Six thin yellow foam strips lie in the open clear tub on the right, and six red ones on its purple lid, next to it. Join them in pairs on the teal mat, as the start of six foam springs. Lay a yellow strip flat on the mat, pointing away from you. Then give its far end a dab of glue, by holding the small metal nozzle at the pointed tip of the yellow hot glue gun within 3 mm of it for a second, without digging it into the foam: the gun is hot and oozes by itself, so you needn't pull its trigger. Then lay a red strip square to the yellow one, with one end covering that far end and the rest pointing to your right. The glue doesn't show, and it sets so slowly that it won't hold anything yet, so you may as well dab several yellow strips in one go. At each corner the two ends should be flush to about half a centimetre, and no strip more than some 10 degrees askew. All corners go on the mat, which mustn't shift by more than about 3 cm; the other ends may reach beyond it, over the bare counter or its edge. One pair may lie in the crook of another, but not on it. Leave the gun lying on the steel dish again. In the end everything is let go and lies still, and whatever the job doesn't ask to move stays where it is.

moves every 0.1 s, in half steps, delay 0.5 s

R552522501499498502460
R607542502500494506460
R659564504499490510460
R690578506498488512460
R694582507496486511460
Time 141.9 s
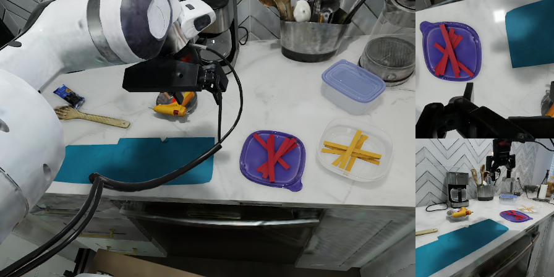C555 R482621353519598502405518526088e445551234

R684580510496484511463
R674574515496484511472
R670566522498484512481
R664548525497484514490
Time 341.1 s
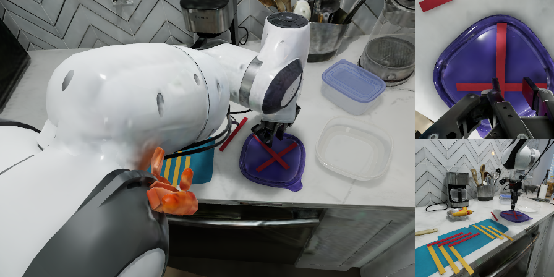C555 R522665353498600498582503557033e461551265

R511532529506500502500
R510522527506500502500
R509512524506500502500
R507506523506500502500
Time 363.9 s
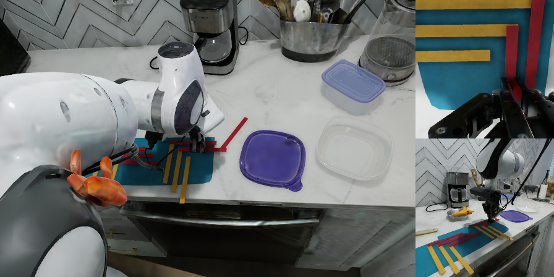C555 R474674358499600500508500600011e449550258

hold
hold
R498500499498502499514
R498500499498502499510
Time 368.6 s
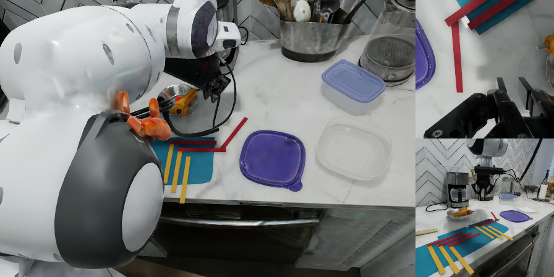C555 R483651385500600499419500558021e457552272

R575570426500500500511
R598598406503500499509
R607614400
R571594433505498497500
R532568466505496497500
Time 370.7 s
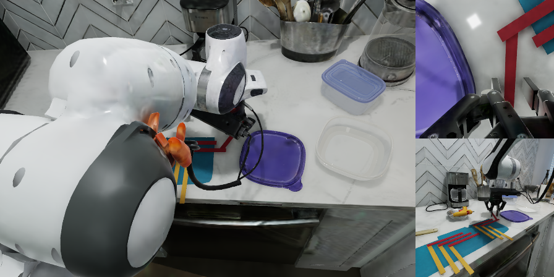C555 R497675371499600500419500558033e460553272

hold
R503502499499500502468
R503502499499500502468
R501502498499500502471
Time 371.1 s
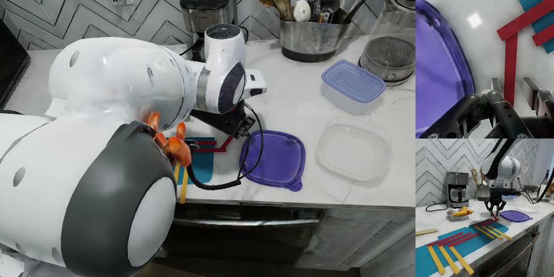C555 R497675371500600500419500558033e460553273

R501502496499500502480
R500502494499500502489
R500502494499500502490
R516498516499500502490
R530494537
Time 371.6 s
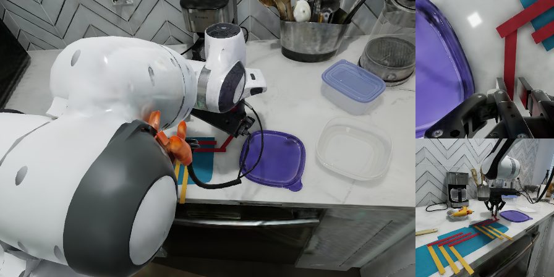C555 R497675371500600500419500558021e461553273

R533480540
R530466537
R503434503497504501490
R480406472498508499490
R451406439498538499490
R428414413500566500490
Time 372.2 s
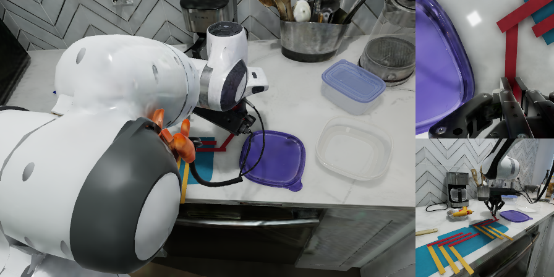C555 R498675374500600501419500559011e462553274

R416432403500582500490
R413448400501590498490
R438466427503572499490
R461478453502552501490
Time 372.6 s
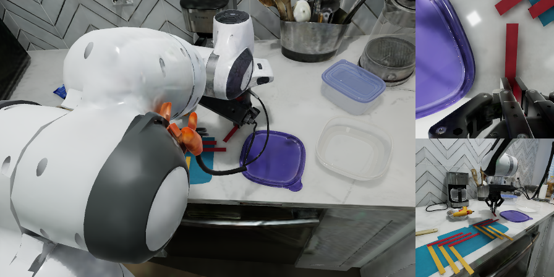C555 R501670376500600500422500562011e462553274

R478486472502530501490
R487490483501516503490
R487490487501508503490
R489488488501506503490
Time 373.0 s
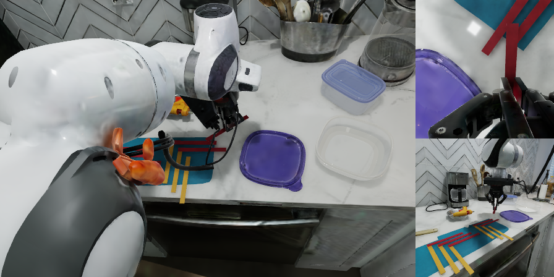C555 R492662367500600499450501587011e455550264

R489486490
R489486490
R489486488
R491488489
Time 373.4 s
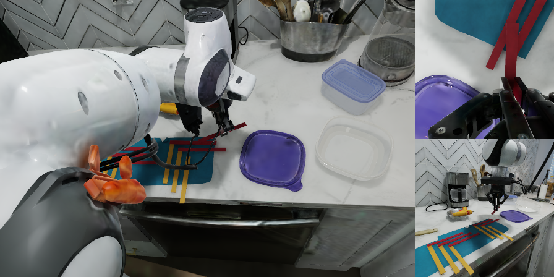C555 R490662363501600499465502594011e452550259

R495492490
R496496492
hold
hold
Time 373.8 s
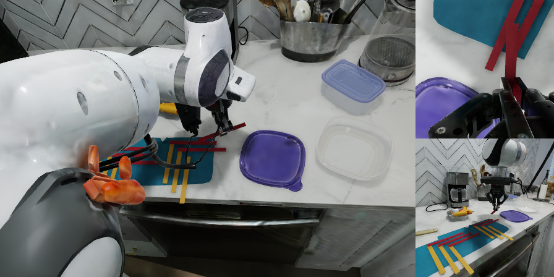C555 R489661363500600499467501594011e452550259

hold
R501502503
R503502505
R503502505
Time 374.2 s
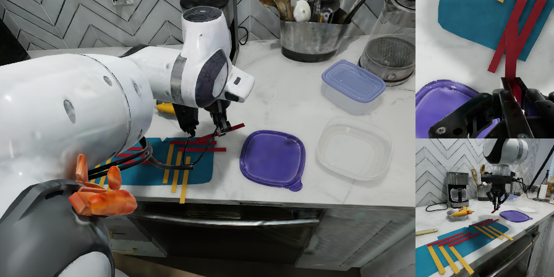C555 R489660362500600500467500595011e451549257

R501502504
R501502504
R501502504
R501502504
R501502504
R501502504
R503500505
R503500505
R503498505
R503498505
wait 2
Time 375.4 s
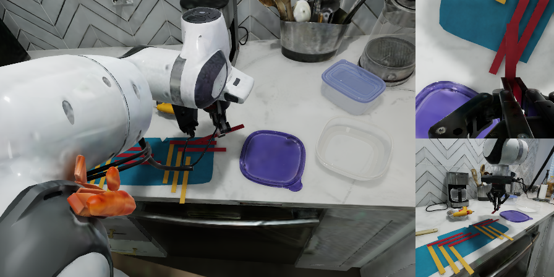C555 R488660361500600499467501595011e451549257

hold
hold
hold
R479518455500534500490
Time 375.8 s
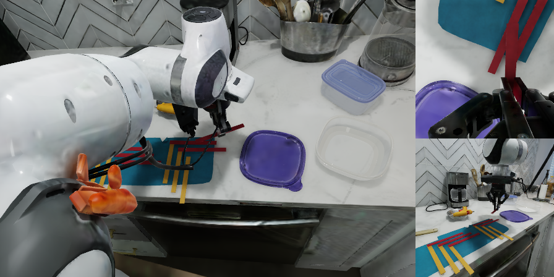C555 R488660362500600499467501595011e451550257

R458536410500570500490
R452548396501582498490
R456550399504578495490
R476540437504548493490
R495536471506520494490
R506532494506506496490
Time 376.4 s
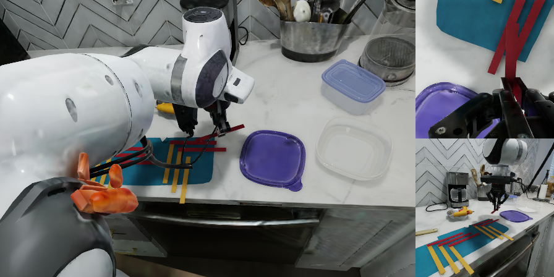C555 R488660362499600499470501595011e451550257

R508534503505504497490
R506528502
R502522501
R501514498
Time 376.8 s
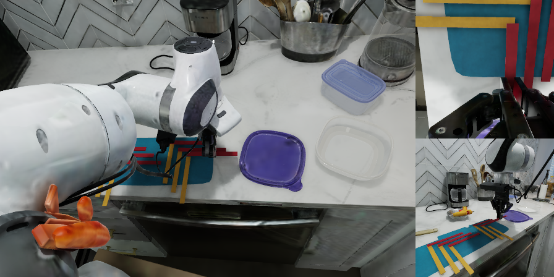C555 R482668350498600498506503600011e446550251

R501508498
R499506496
R499506496
R499506496
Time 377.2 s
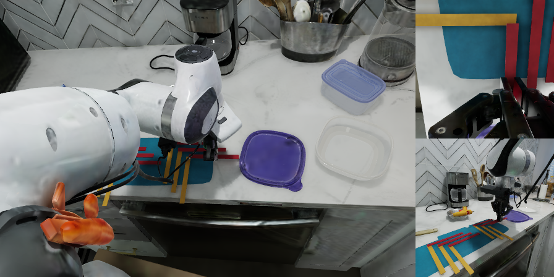C555 R483672350499600499507501600011e447549252

R499504496
R501500496
R501498496
R501496496
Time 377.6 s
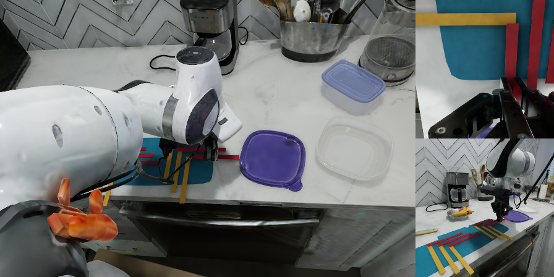C555 R483672351499600499507501600011e447549253

R501496498
R501496498
R501496498
hold
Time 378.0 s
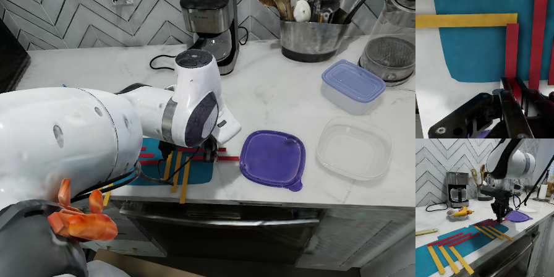C555 R483674350499600500508500600011e447549253

hold
hold
hold
hold
hold
